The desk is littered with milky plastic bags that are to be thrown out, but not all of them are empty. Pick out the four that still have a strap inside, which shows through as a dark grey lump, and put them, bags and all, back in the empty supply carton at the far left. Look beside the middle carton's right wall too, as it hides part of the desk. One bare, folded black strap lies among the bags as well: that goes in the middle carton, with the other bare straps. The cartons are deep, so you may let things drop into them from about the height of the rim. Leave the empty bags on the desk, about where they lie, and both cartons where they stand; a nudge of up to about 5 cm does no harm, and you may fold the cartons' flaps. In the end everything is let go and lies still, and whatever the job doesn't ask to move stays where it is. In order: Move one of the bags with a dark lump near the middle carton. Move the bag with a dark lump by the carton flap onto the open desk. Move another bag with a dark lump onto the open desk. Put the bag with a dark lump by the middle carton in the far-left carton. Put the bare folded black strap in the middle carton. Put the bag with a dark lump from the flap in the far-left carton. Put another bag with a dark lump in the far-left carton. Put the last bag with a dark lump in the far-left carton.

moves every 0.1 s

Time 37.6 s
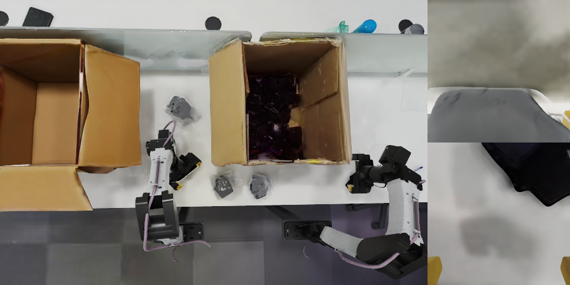C584 R645730240499600498501498400093 L486742237544580460566502575093

L499500504
L499499504
R511489501502500498500 L500499504502501500460
R522478502503500497500 L500499504502501500460
R543469496502500496500 L500499504502501500460
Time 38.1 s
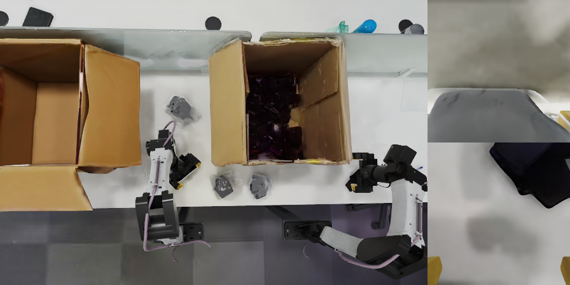C584 R649725241500600500500500400093 L486742237544580460566502575086

R560468487500500497500 L499499504502501500460
R560493487501498499500 L499499504502501500460
R552518492502496501500 L500499504
R525532492499495504500 L500499504
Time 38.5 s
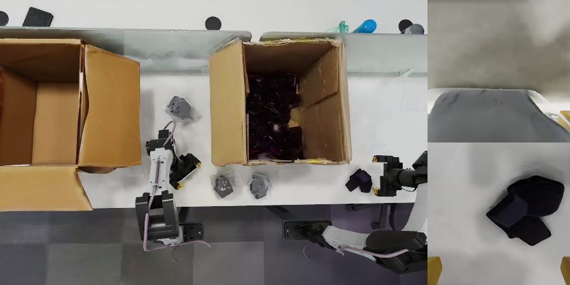C584 R667723238502600500497500400093 L486742237544580460566502575086

R506533492497495504500 L499499504
R496520494499496503500 L499499504
R493513492498497503500 L500499504
R495509494499498503500 L500499504
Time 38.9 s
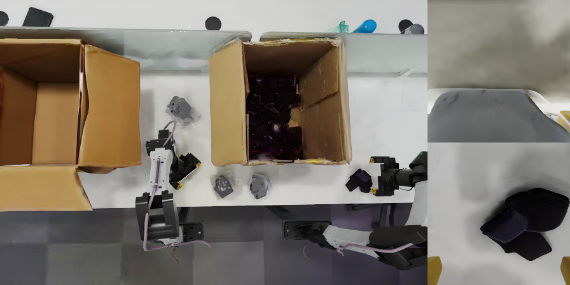C584 R668728238501600499500499400093 L486742237544580460566502575086

R496507495 L499499504
R496507495 L499499504
R496507495 L500499504
R496507495 L500499504
R496507495 L499499504
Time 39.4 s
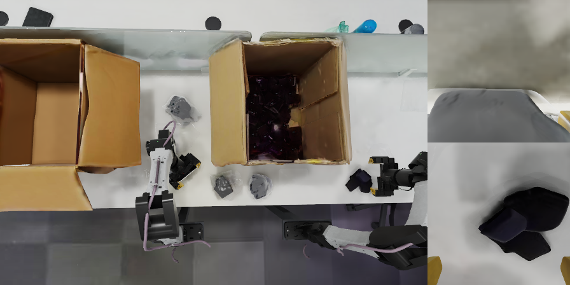C584 R667728237500600498501498400093 L486742237544580460566502575086

R498506496 L499499504
R499504498 L500499504
R500502499 L500499504
L500499504
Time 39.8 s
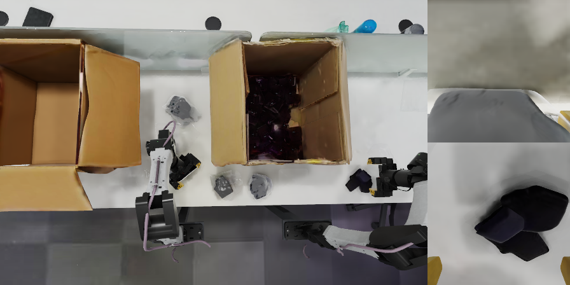C584 R667729236499600498502498400093 L486742237544580460566502575086

L499499504
L499499504
L500499504
L500499504
L499499504
L499499504
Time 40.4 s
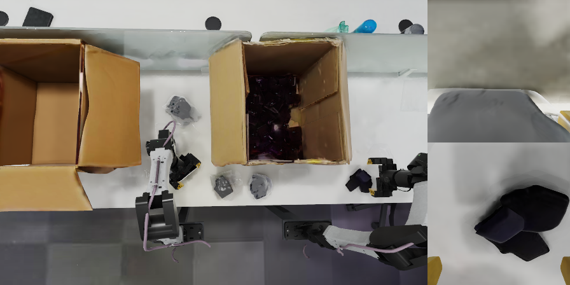C584 R667729236498600499501499400093 L486742237544580460566502575086

L499499504
R502510498 L503484510506501499490
R503519496500498499500 L506468516509500498490
R501530495 L506447511515505505490
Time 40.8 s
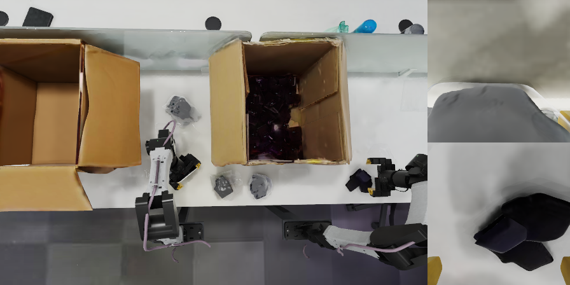C584 R668732236500600500501500400093 L486741237543580458566504575086

R498536496499497501500 L505431508523509513490
R497532497 L497417508530509518490
R496526498 L487414511533506520490
R497516499 L472417516534502520490
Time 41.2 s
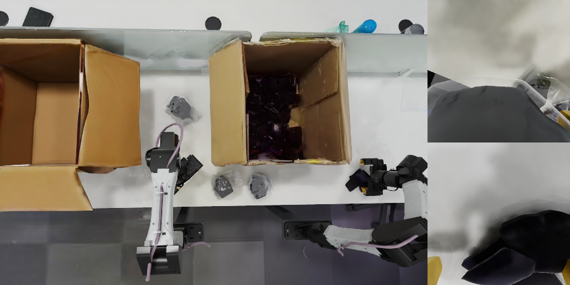C584 R668742236500600500503500400093 L485716238526594478571497570086

R496515498 L462419519534500520490
R496512498498499502482 L457420520534499519490
R495511497498499502482 L453420519533498519490
R495510500499499502460 L451420518533499520490
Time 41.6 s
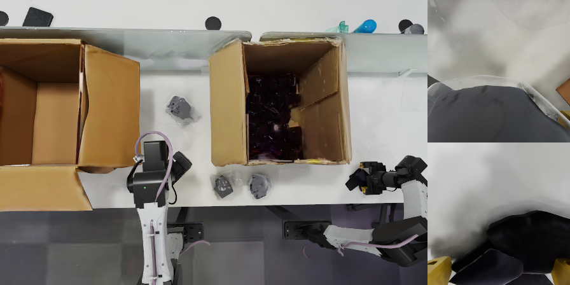C584 R669743234502600498503498400068 L472693245508599509569488571086

R494510503500499503460 L450420518532500520490
R493511503500499504460 L447426520528500520490
R492511504501499504460 L446432522525500520490
R491512500499499504468 L445433522524500521490
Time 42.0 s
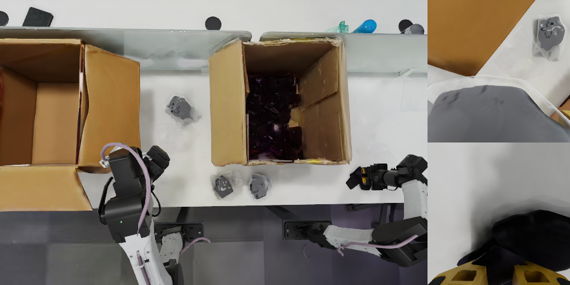C584 R669742237503600502503502400015 L455672253488592536568481571086

R491513493496499504486 L445434522524501522490
R491513494496499504486 L447431521524502521490
R491513494496498504486 L450429519524503521490
R496491498499498502490 L448431520522503522490
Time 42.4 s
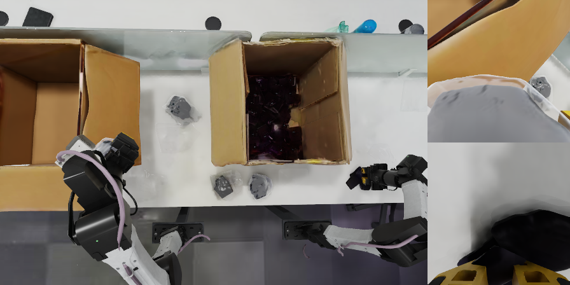C584 R669742237503600502502502400015 L437656261471579555568477569086

R500469502501498499490 L446435519520503523490
R501447503502498498490 L441445521518503523490
R506428506504499495488 L438453521515503523490
R509428510507500492488 L436476522509503520490
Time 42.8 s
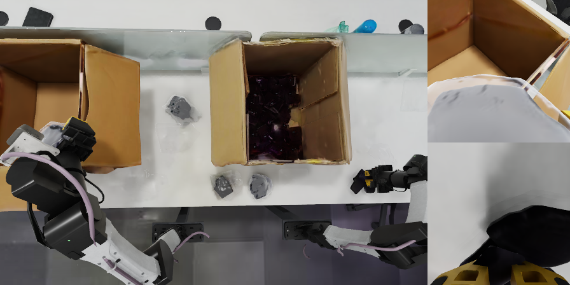C584 R667731235498600498504498400012 L410640271451555567570479568086

R509439509507500492488 L436495525505503518490
R501472503502500497490 L439511525502504516490
R496497498498500502490 L443525526499504514490
R496501498 L446535523496502513490
